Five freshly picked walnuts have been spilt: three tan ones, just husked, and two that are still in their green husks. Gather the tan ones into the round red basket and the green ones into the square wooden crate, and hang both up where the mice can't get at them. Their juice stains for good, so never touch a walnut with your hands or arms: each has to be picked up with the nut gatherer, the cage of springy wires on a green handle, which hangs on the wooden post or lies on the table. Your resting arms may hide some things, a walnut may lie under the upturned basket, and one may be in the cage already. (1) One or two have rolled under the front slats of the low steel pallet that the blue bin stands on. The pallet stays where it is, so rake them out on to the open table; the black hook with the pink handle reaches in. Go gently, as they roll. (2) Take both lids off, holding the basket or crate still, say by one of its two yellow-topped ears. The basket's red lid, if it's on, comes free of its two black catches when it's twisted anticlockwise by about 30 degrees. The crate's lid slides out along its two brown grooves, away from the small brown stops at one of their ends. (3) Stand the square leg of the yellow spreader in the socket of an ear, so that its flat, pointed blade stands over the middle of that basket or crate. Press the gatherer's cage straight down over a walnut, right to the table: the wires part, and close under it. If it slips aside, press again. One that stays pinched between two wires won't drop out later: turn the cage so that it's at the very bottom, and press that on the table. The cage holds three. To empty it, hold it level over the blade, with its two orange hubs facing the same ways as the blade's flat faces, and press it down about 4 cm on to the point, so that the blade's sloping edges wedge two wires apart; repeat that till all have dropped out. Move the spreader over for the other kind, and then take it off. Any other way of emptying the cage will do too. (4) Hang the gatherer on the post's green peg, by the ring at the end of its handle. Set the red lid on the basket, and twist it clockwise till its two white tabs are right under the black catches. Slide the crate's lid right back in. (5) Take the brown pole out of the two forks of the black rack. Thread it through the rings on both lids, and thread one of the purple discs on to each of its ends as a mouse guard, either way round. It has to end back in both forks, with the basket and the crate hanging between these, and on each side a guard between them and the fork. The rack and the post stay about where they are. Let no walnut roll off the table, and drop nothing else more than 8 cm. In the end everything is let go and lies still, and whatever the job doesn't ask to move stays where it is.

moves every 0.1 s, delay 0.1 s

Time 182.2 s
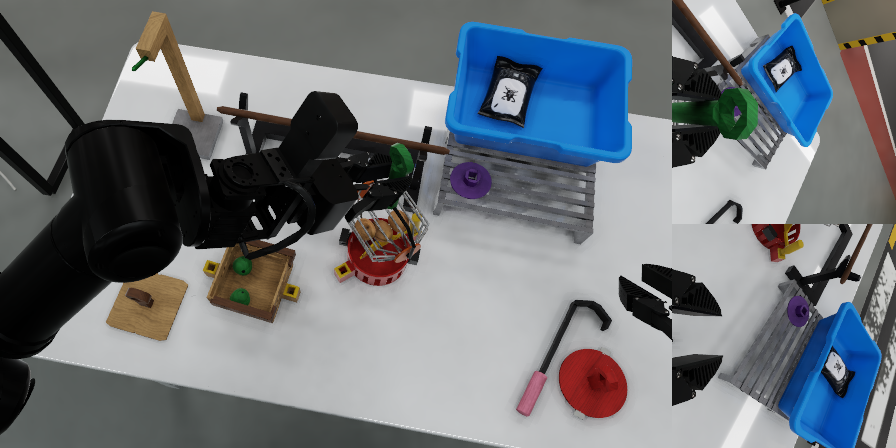C567 R600674305468564570591500541036e631582193 L522650331573554542550499413020e411636266

L501495500
L501495500
L501496501
L500498501
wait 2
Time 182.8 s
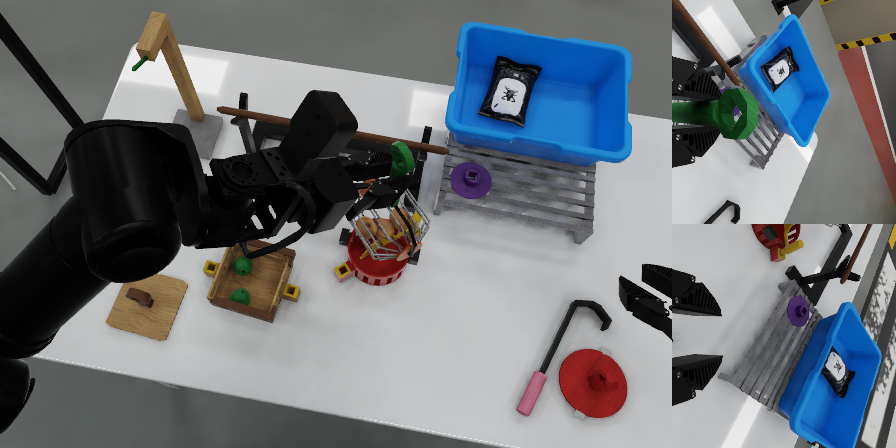C567 R600674305468564570591500541036e631582193 L522649331574553542550500413020e410636266

hold
L498509499
L495519499501499499490
L496525497
L499524495
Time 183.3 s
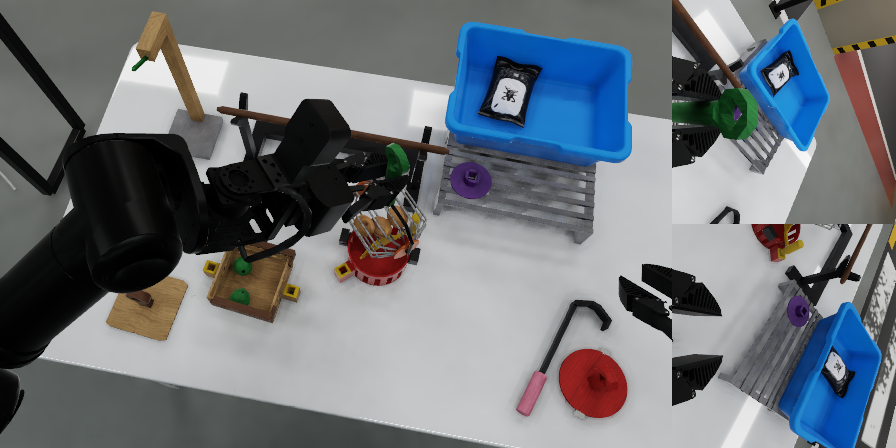C567 R600674305468564570591500541036e631582193 L521654331574551544551501414020e408637263

L500521498
L499522499
L499521498
L499520498
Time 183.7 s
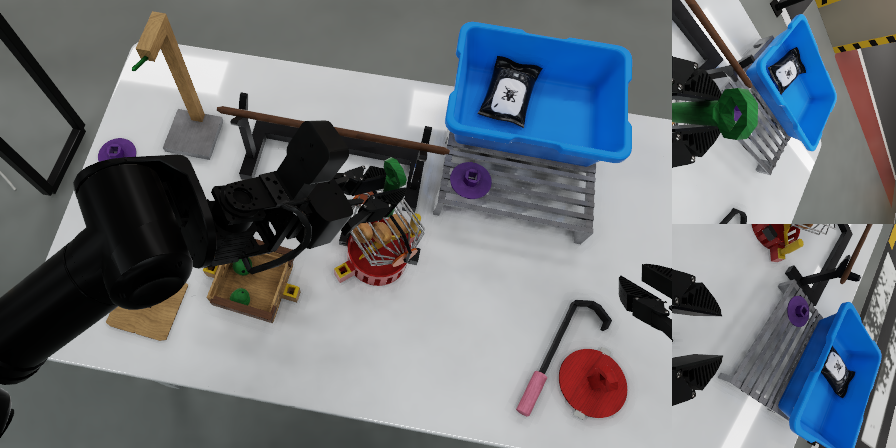C567 R600674305468564570591500541036e631582193 L521660331574550544550501414020e406638260

L499515498
L498510498
L498507498
L498507499
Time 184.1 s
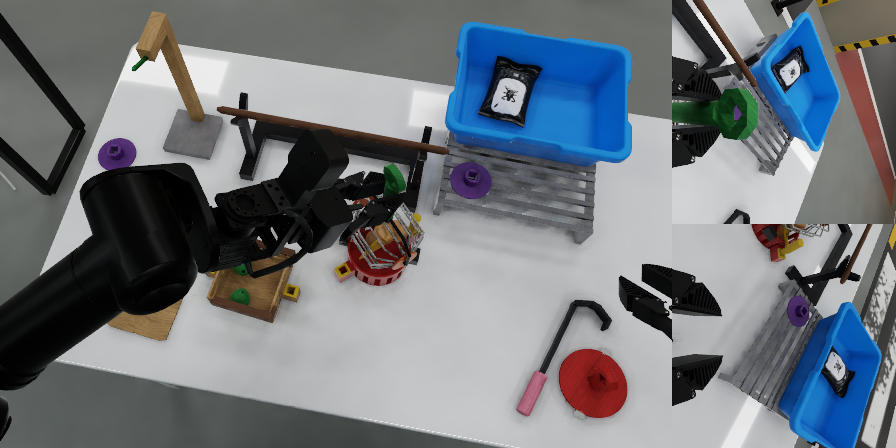C567 R600674305468564570591500541036e631582193 L521662331574551544550500414020e406638260

L499496499
L499486499
L500470500
L501462501
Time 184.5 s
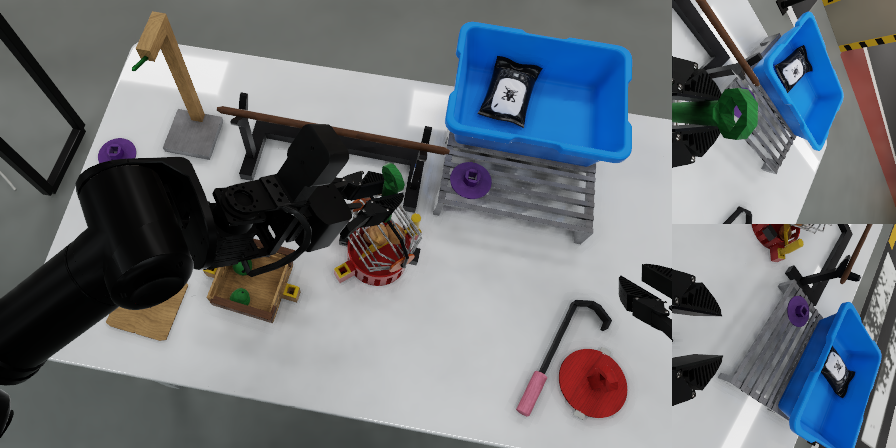C567 R600674305468564570591500541036e631582193 L520658330574553542550499414020e407637262

L501454502
L501448503
L501465504
L500486504
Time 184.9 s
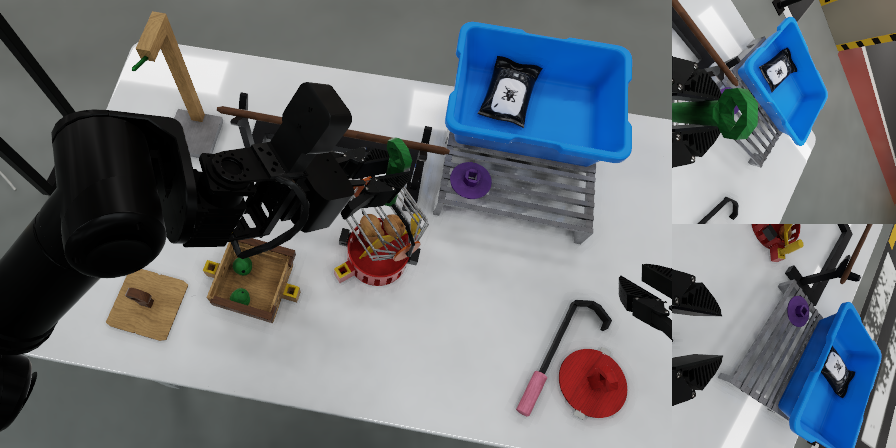C567 R600674305468564570591500541036e631582193 L521641331574552543550500414020e411636267

hold
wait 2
L500511499
L499523499
L499531496
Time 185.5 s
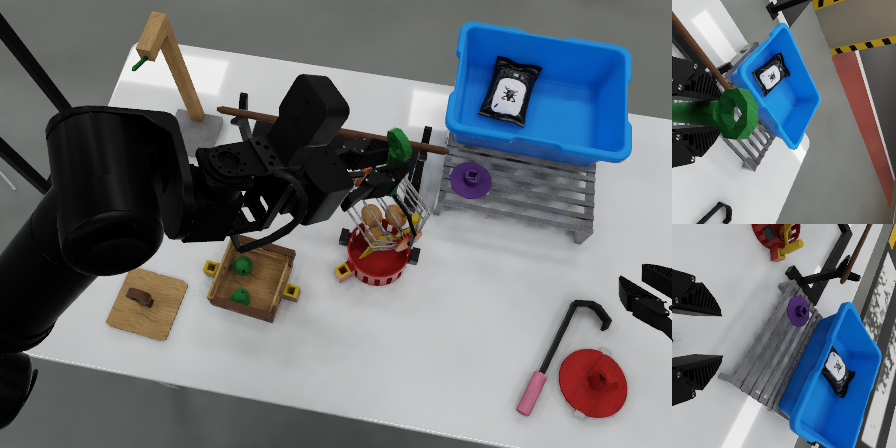C567 R600674305468564570591500541036e631582193 L520645331574551544551501414020e410636266

L499530496
L499526498
L499523499
L500521499
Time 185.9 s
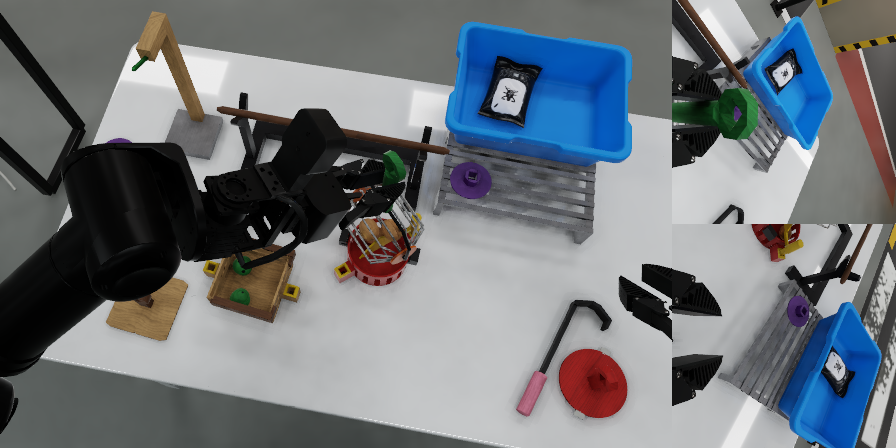C567 R600674305468564570591500541036e631582193 L520655330574551543550500414020e407637261

L500522499
L500520499
L499519499
L498513499
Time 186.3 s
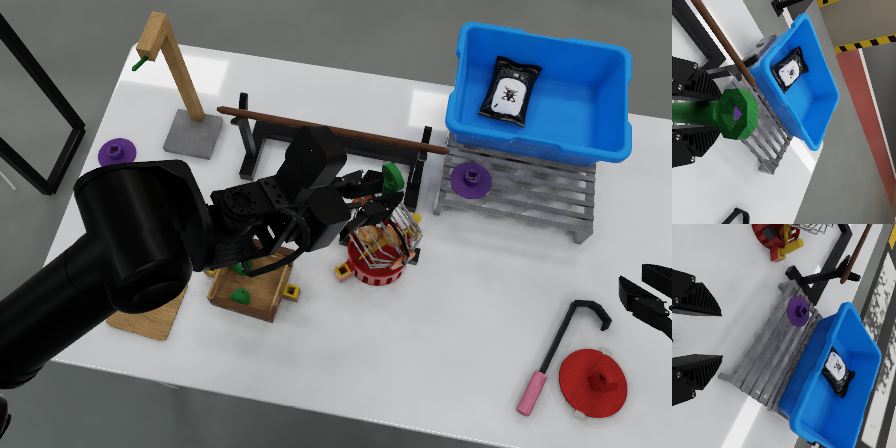C567 R600674305468564570591500541036e631582193 L520661331574551544550500414020e406638259

L498508499
L499504499
L499504499
L499494499
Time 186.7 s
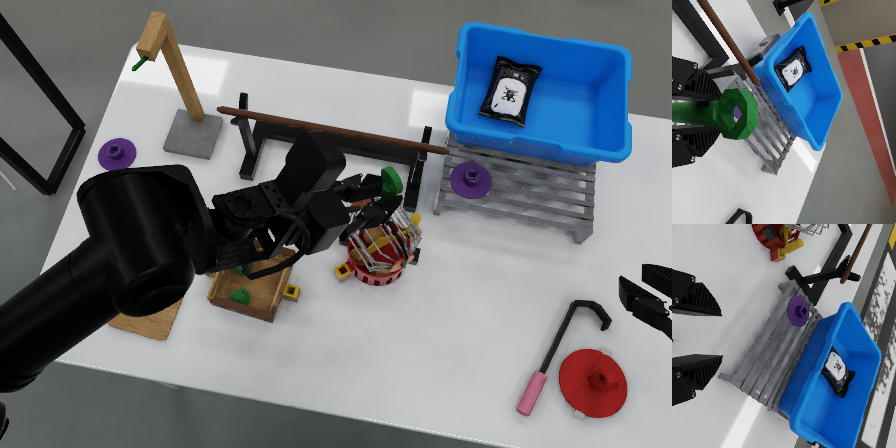C567 R600674305468564570591500541036e631582193 L520662330574551543550500414020e406638259

L499483500
L501468501
L502460502
L501452503
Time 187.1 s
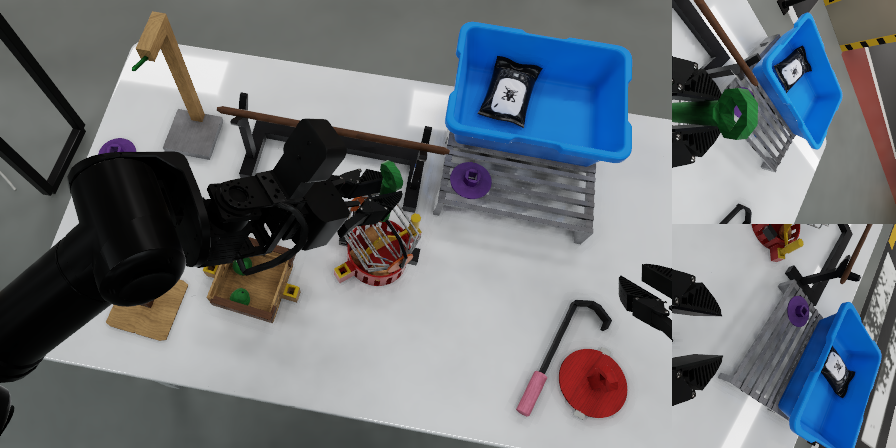C567 R600674305468564570591500541036e631582193 L520655329573553542550499414020e408637263

L501446503
L501463504
L501484504
L500498501
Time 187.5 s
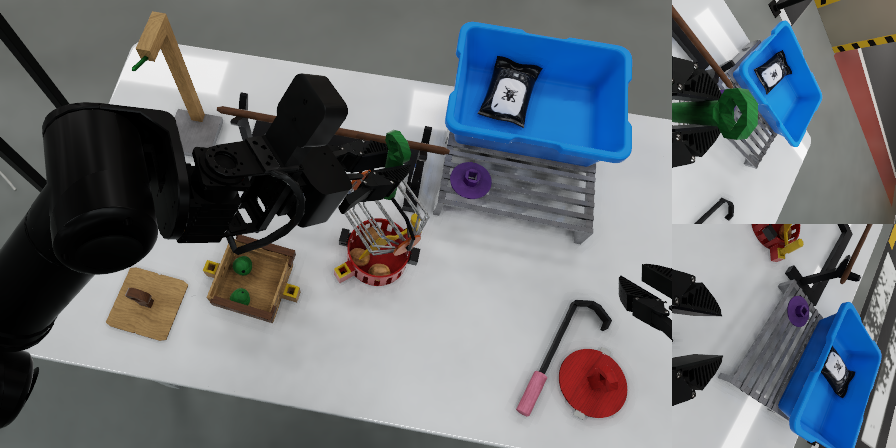C567 R600674305468564570591500541036e631582193 L520642330574552543550500414020e411636267

L501497501
L501498500
L501498500
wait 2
R487506505502500501500 L488502506499496500490
R474512510504499502500 L475505512498493501490
R471514508503498502500 L474508512498493501490
R474513508503498502500 L473508512497493501490e481492494
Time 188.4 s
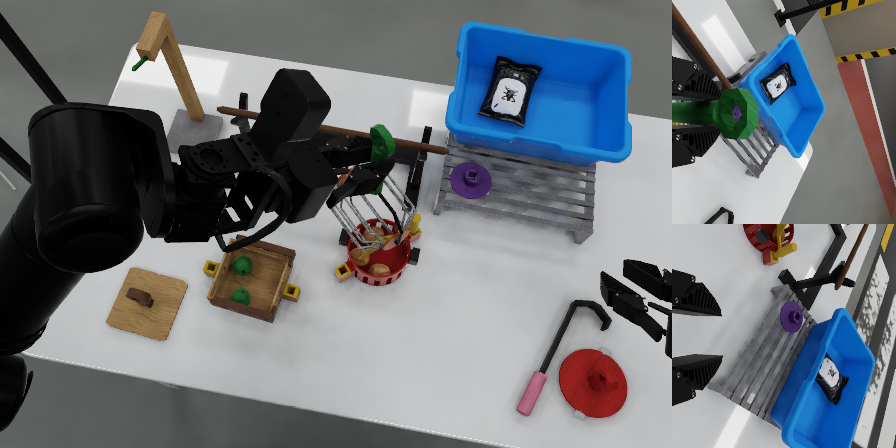C567 R592677308466560572591500542036e631587196 L513642333570553547556499417020e408635265

R471513511504499502500 L470509512497493502490e479489494
R467516511504499503500 L466509517498491503490
R477511507503498502500 L478507510498494501490
R479511507503499502500 L477508510497494501490
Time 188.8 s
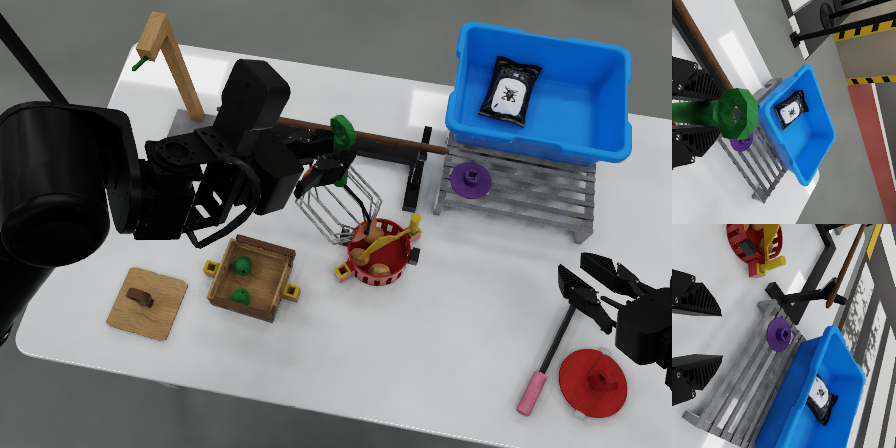C567 R581682312463555575590500544036e631595202 L502645338564556552564497423020e402633263

R474513511504499502500 L471509513497493501490e484491493
R466516510504498503500 L466509516498491502490e482490492
R478511507503499502500 L476507511498494502490
R478511507502499502500 L478507510498494501490
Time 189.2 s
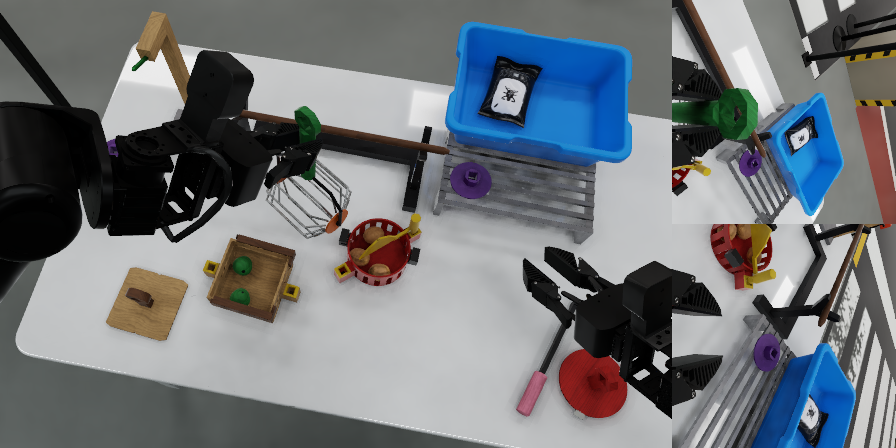C567 R571686316460550577589501546036e629604207 L492648342558559556571496430020e397631260

R474513511504499502500 L471508513498492501490
R467515512504498502500 L466510515497491501490
R479513507502499501500 L477507510498494501490
R478511508503499502500e489524506 L477507510499494501490
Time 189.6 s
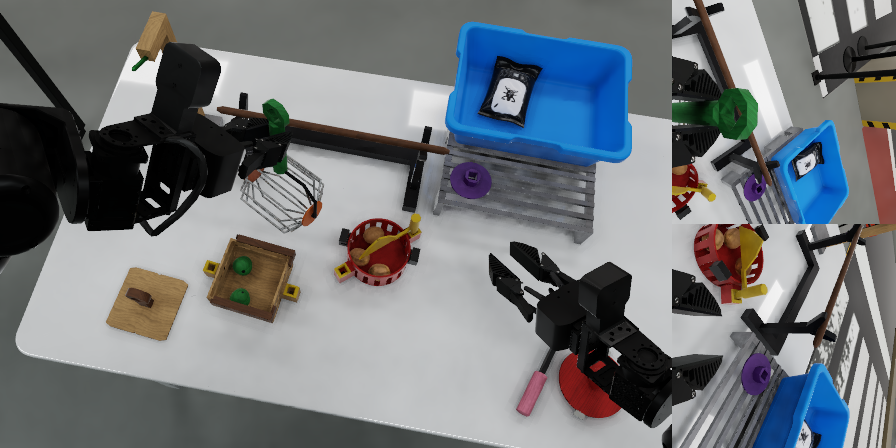C567 R560691320458545579588500547036e625613212 L481651347552561560578496437020e395630257

R473513510504499502500e485529507 L472508512498493501490
R468514512504499503500 L466509515498491502490
R480510509503499502500 L476506511499494501490
R480510509503499502500 L477507510498494501490
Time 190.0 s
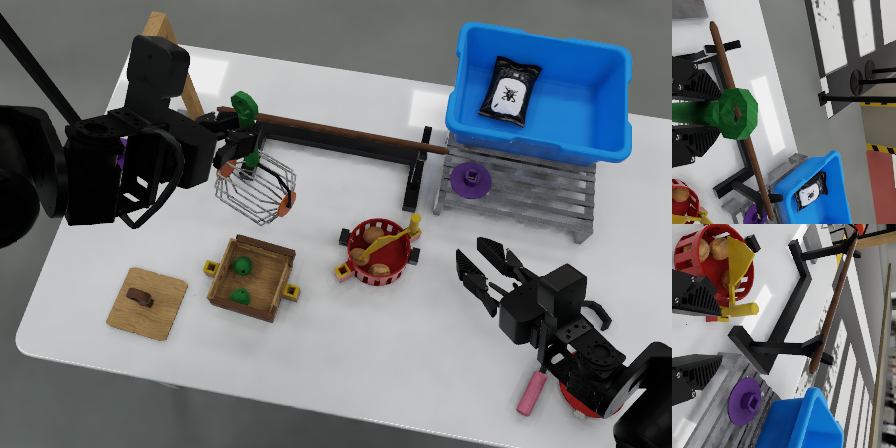C567 R550696324455539580587500549036e619623216 L471653351545563563583496445020e393629255

R474513511504499502500 L471508512498492501490
R467515511505499502500 L466509514498491502490
R479512507503499501500 L476507510498494501490
R492507502 L475507511499494501490
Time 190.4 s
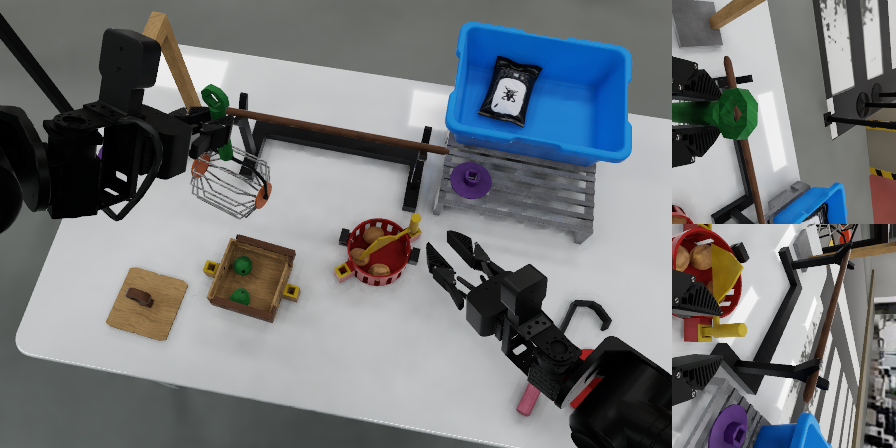C567 R539700328452533581586500550036e613630220 L461655356538565566589496454020e391628254

R500502501 L469509513498493502490
L465510515498491502490
R498499500 L478505509499494501490
R498499500 L477506509499494501490
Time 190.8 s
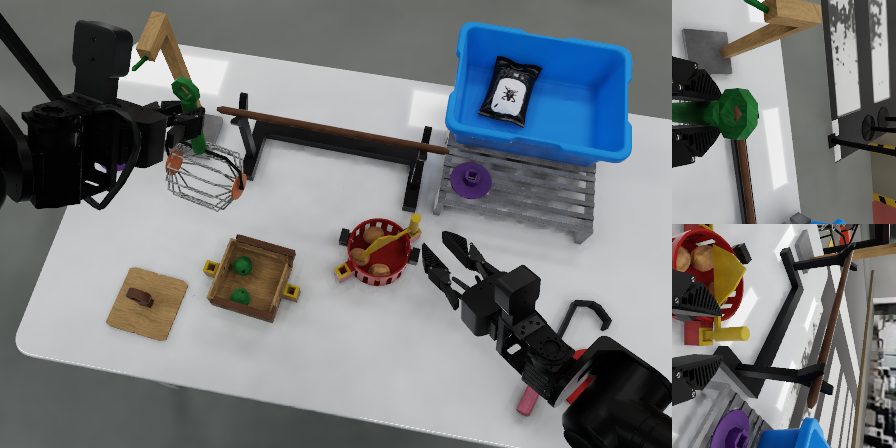C567 R540701328453533582586499550036e612632220 L450658361530567568593497462020e390627253

L470508512499493502490
L465508514499492502490
L478506509499494501490
L482505508499495501490
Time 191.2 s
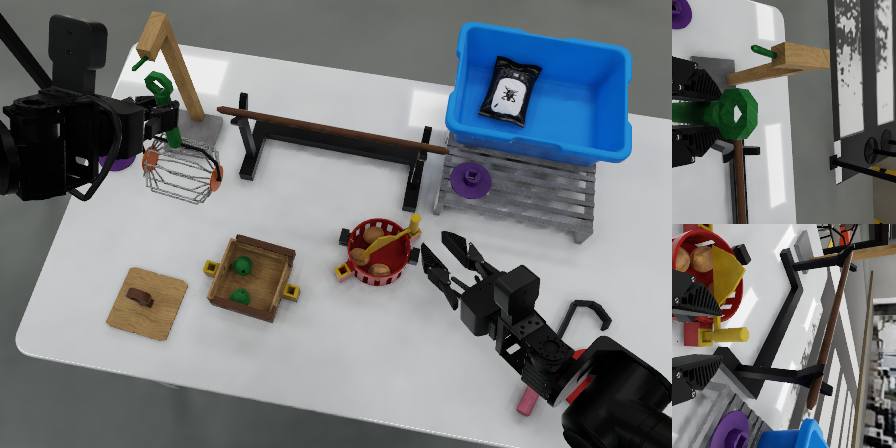C567 R539701328453533582586500550036e612632220 L439661365522568570596499471020e389627253

L483505508499496500490
L483504507499496501490
L485503506499496501490
L488502505500497501490
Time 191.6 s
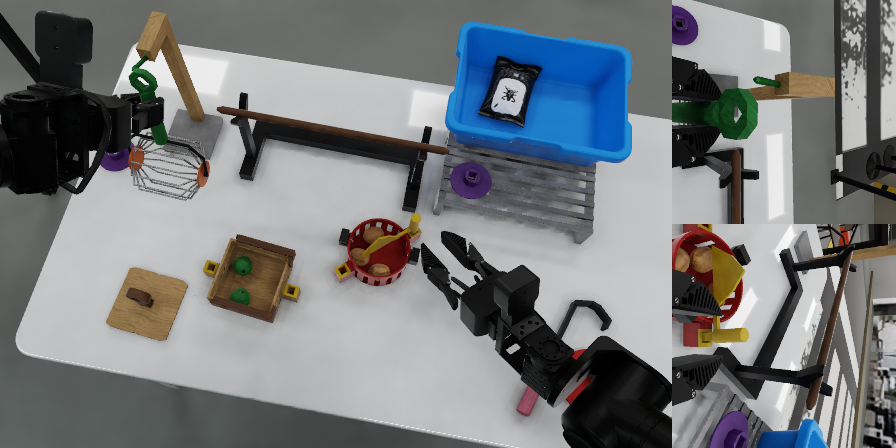C567 R539701328453533582586500550036e612632220 L434662368518569570597499476020e389627253

L490503504500498500490
L491503503499498500490
L490502503
L491501504500498501490
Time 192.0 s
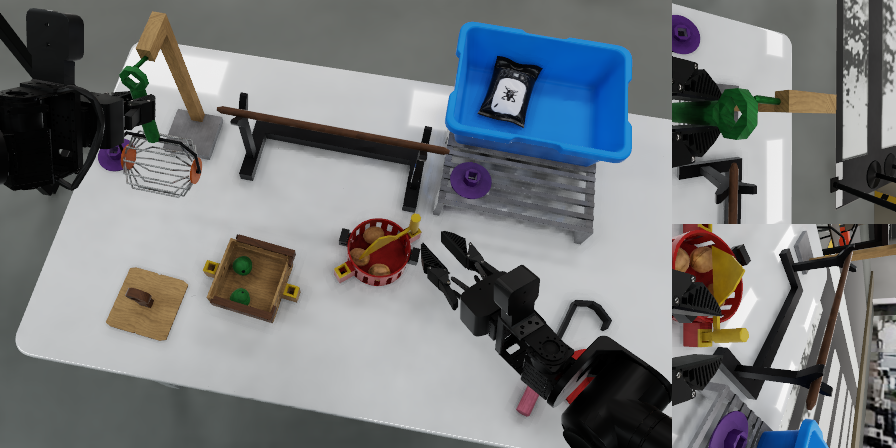C567 R539701328453533582586500550036e612632220 L431663369516569570598499478020e389626253

L492502503500498501490
L495502502
L497501501
hold
